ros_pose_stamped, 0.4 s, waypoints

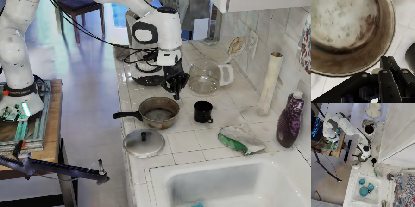R 627 -266 113, 10 -12 -99, 94 34 6, 0. Camera 351 -1324 870, 14 80 -59, 98 -18 0
pose: {position: {x: 0.6267, y: -0.2663, z: 0.1126}, orientation: {x: 0.575, y: 0.814, z: -0.019, w: 0.078}}
gripper: {position: 0.0002}

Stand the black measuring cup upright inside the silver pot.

pose: {position: {x: 0.6578, y: -0.2734, z: 0.1149}, orientation: {x: 0.551, y: 0.831, z: -0.012, w: 0.076}}
gripper: {position: 0.0277}
